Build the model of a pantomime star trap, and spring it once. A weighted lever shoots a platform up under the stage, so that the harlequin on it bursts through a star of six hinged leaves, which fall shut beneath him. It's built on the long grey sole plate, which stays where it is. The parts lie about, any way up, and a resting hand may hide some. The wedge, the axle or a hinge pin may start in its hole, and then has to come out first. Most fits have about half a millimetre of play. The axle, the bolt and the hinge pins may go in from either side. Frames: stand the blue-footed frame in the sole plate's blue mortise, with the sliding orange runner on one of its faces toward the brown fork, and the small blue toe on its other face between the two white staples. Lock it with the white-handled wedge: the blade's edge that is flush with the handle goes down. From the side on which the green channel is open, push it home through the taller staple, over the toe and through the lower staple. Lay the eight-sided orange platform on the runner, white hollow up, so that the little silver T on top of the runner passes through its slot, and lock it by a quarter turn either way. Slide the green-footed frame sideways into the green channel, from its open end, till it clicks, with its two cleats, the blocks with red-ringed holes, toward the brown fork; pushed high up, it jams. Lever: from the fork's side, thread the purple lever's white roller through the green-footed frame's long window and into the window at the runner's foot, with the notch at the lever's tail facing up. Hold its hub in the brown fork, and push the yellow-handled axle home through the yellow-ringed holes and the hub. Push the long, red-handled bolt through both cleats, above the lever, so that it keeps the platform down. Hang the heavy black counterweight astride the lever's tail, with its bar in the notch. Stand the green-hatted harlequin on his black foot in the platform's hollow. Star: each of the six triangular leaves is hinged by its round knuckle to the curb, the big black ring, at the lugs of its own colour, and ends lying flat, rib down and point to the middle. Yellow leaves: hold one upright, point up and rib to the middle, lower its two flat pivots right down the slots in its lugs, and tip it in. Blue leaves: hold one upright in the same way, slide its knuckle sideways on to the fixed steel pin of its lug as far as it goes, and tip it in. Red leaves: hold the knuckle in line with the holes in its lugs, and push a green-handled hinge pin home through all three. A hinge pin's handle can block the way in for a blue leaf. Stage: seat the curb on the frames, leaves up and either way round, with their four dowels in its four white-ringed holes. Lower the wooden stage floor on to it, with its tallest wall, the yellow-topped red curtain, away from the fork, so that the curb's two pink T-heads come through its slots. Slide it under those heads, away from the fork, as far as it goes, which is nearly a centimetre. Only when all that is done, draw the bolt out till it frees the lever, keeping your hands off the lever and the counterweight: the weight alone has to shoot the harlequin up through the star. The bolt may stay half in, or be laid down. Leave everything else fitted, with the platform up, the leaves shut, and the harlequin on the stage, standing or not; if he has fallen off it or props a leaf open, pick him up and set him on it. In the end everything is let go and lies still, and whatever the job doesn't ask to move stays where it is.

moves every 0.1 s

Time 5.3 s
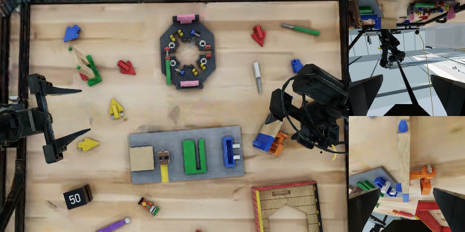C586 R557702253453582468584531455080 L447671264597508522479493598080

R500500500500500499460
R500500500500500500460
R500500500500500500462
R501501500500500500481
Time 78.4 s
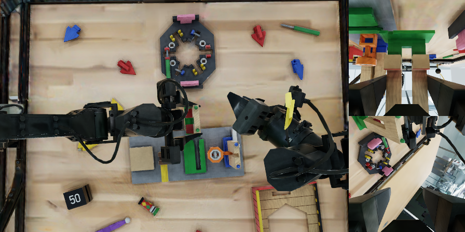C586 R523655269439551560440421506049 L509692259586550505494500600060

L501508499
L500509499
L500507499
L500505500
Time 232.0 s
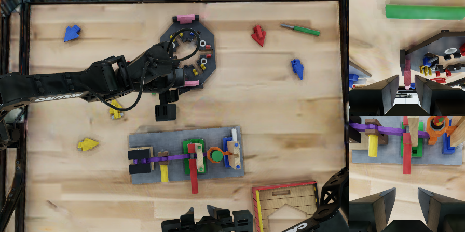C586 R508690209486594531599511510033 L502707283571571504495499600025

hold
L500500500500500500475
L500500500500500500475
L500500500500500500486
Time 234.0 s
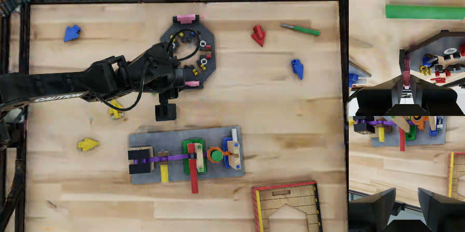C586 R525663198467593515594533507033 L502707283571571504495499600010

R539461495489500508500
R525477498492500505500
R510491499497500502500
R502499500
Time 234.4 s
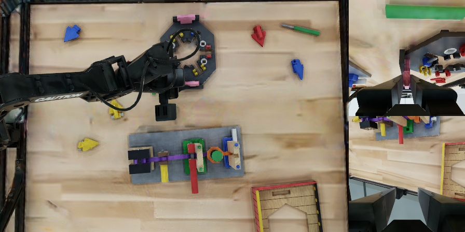C586 R535652197459591505591541503033 L502707283571571504495499600010

hold
hold
hold
L500492501
L501483501
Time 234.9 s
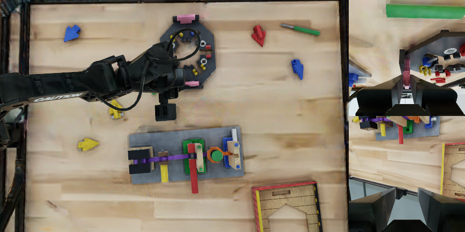C586 R535652197459591505591541503033 L502707283570571504495499600010

L503470498
L505462495501500498491
L508461490501500497491
L510461486501500496491
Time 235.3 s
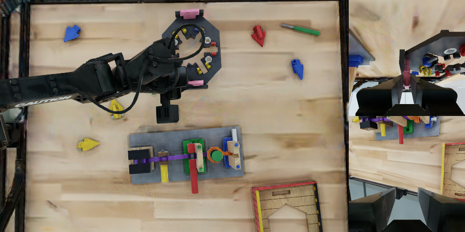C586 R535652197459591505591541503033 L504692280572569504495499600010

L513464481500500496491
L516466478500500497491
L517469474
L516473472500500498491
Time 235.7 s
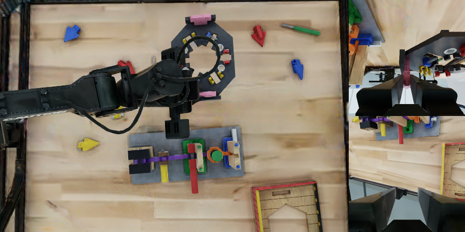C586 R535652197459591505591541503033 L511680271574567505495499600010

L515475470499499499491
L515475469
L513476467499500499491
L512477466
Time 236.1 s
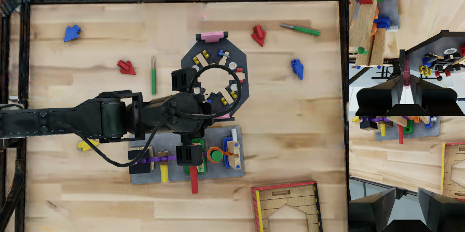C586 R535652197459591505591541503033 L516671258575566504495500600010

L510479467499500499491
L508480468
L505486478
L504487477499499500491
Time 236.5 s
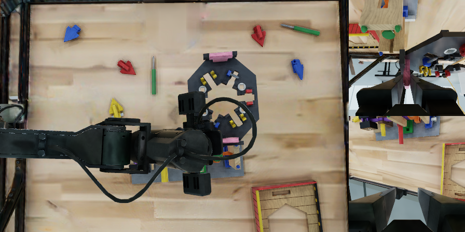C586 R535652197459591505591541503033 L519665248575566504495501600010

L503485473
L502487477
L501487476
L501486473499500500491
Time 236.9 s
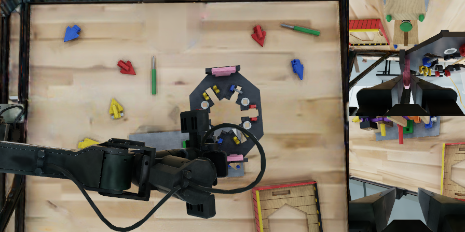C586 R535652197459591505591541503033 L520659237575566504494501600010

L500488476
L498491475
L497493471500500501491
L498494475
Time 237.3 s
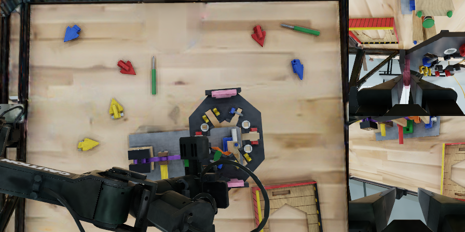C586 R535652197459591505591541503033 L520656226574567503494502600010

L498501479500500502491
L497509481500499503491
L497511481501499503491
L498507486
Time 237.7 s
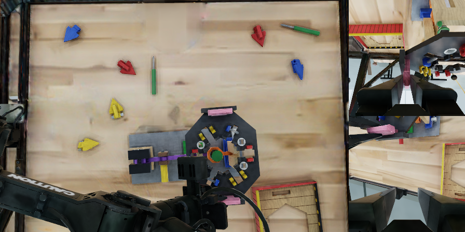C586 R535652197459591505591541503033 L519659218571570505493501600010

L500508494
L500509497
L500510499
L500507499500500501491
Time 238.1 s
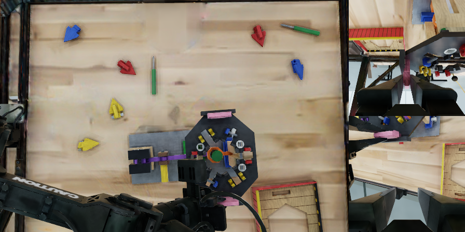C586 R535652197459591505591541503033 L518663217571570505493500600010

L500505498
L500504498
L500505499
L500504499
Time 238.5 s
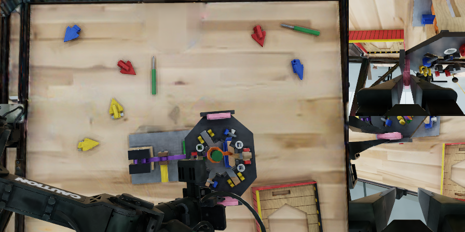C586 R535652197459591505591541503033 L518665217571571505493500600010

L500504499
L500503500
hold
hold
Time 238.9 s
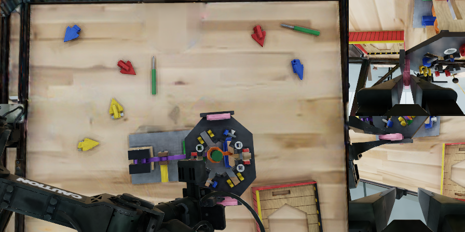C586 R535652197459591505591541503033 L518666217571571505493500600010

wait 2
L500501500
L499504500
L499505500500500501491
L500504500
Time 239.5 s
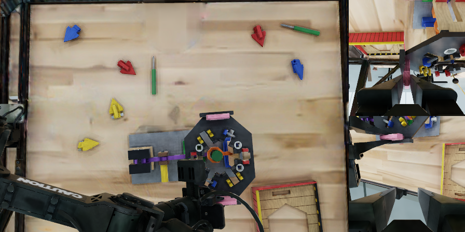C586 R535652197459591505591541503033 L518667217570571505493500600010

L500503500
L500504500
L500505500
L500504500
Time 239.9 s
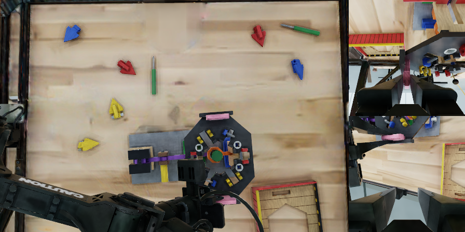C586 R535652197459591505591541503033 L518669217570571505493500600010

L500505500
L500505500
L500506500
L500505500
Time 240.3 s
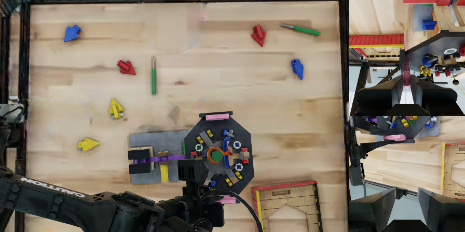C586 R535652197459591505591541503033 L518670217570571505493500600010

L500504500
hold
hold
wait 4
L499501500500500501514
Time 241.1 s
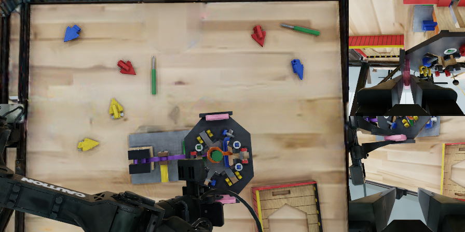C586 R535652197459591505591541503033 L518671217570571505493500600010

L499502500
L500500500500500500515
L500501500500500500505
hold
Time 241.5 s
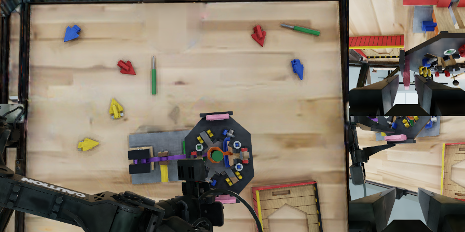C586 R535652197459591505591541503033 L518671217570571505493500600026

hold
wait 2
L496493499
L492486499
L482478498499499502500
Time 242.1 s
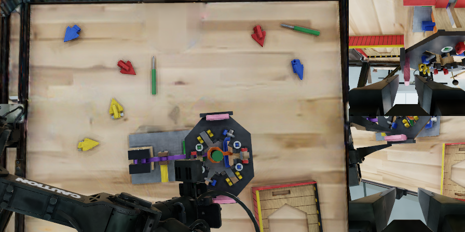C586 R535652197459591505591541503033 L516668217570572505493500600026

L474475498499499503500
L468491498499498507500
L467508499500497510500
L467516500500496511500
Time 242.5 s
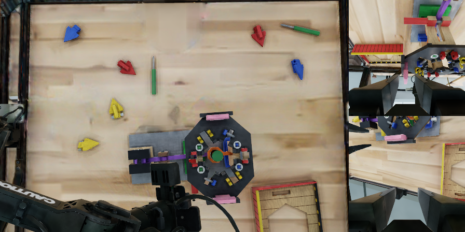C586 R535652197459591505591541503033 L503666216562578507489499599026

L469519502501496512500
L471522502501497512500
L472524502502497512500
L471524503503496512500
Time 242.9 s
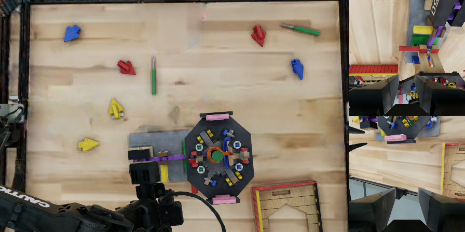C586 R535652197459591505591541503033 L492674217548587512485495599026

L470523503503496512500
L471522505503496512500
L471520506504496512500
L469519507504496512500
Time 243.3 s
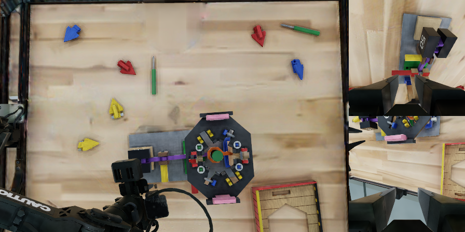C586 R535652197459591505591541503033 L481681219534592518481488597026

L469517506504497512500
L469516507505496512500
L467515508506496512500
L470514508505496511500
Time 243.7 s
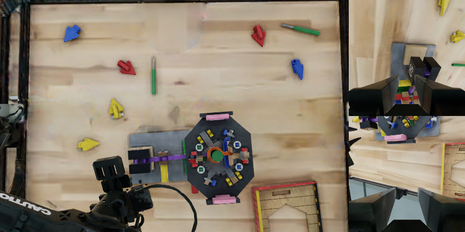C586 R535652197459591505591541503033 L468688222517595526478478595026

L470512509506496511500
L468512511507496512500
L472510509506497510500
L473510509508497510500
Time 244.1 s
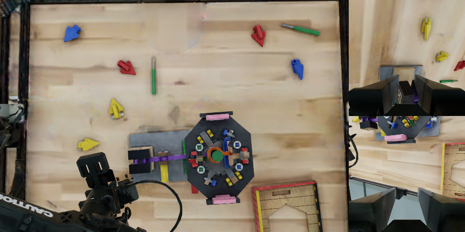C586 R535652197459591505591541503033 L455692226500593536478465591026

L469512511510496513500
L478508508507497509500
L480509508507497510500
L478513509510497513500
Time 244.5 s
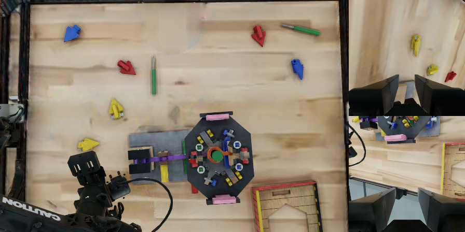C586 R535652197459591505591541503033 L446696230485588546480452585026

L477517510511498514500
L481516510509498511500
L486514509507499508500
L492509506505499505500
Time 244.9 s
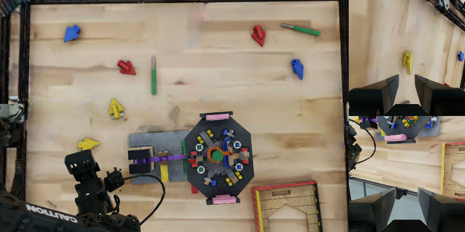C586 R535652197459591505591541503033 L439702234472579555485440579026

L495507505502499503500
L496507506
L496508505
L497506504
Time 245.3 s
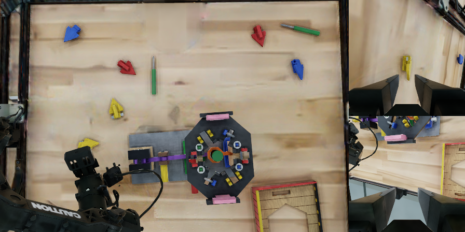C586 R535652197459591505591541503033 L437705236470577556486438577026

L498504503501500500500
L498504503
L497504503
L498504503
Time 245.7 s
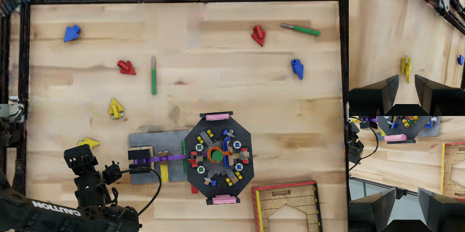C586 R535652197459591505591541503033 L436706237469576557486437577026

L498504503500501501500
L499502502
hold
hold
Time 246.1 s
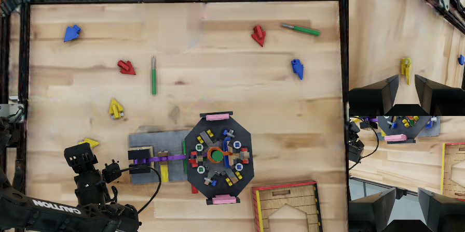C586 R535652197459591505591541503033 L436707238469576557487437577026

hold
hold
L499502501
L499503502
L498504503
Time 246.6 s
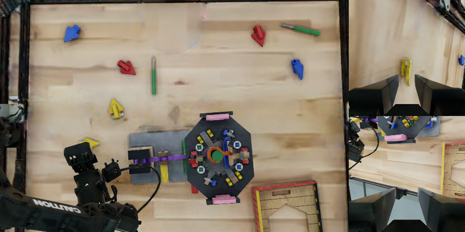C586 R535652197459591505591541503033 L435708238469576557487437577026

L499503502
L499503502
L499503503
L499504503
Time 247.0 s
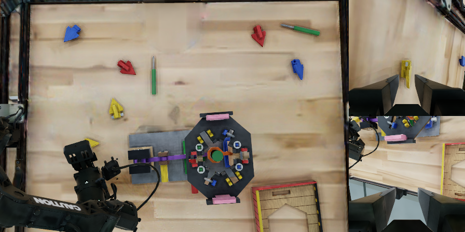C586 R535652197459591505591541503033 L435709239469576557487437577026

L499503502
L499503502
L498504503
L498504503
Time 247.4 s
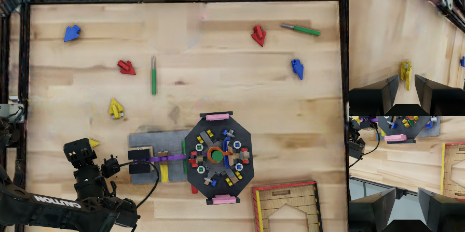C586 R535652197459591505591541503033 L434711241469576557487437577026

L499503502
L499503502
L499503503
L499504503
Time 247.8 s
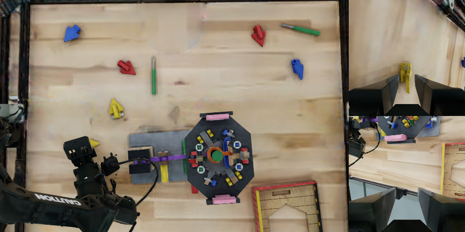C586 R535652197459591505591541503033 L434712241469576557487437577026

L499503502
L499502501
hold
L500500500501500500474
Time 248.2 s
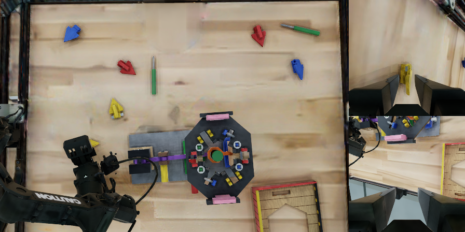C586 R535652197459591505591541503033 L433713242469576557487437577026

L500500500501500500474
L501500499500499500486
L500501499500499500495
L500500499500500500495
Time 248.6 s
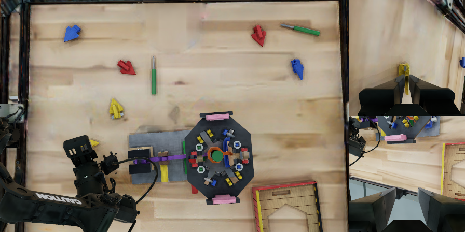C586 R535652197459591505591541503033 L433712242469575558487436576006

L500500500500500500495
L500500500
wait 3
L501492500
L501483500
L505472499498501497495
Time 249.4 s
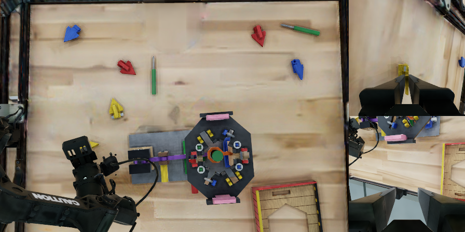C586 R535652197459591505591541503033 L434710242469576557487437577005

L507463499498501495496
L517467498495502489496
L523473497494504484496
L527479497493504482496
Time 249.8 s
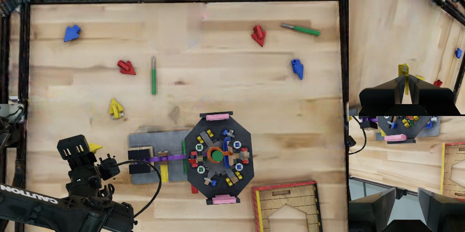C586 R535652197459591505591541503033 L441697240484584552480446582005

L528482497493504482496
L528483498494503482496
L528483497495503481496
L528481497495503480496
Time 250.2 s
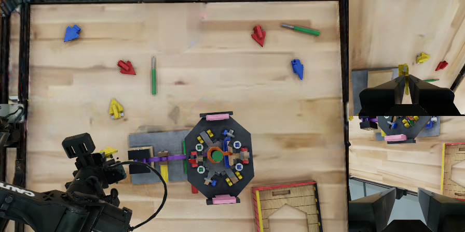C586 R535652197459591505591541503033 L451691239505589545473458586005

L528478498495503481496
L527475499496503481496
L526473500496502481496
L526471501497502480496
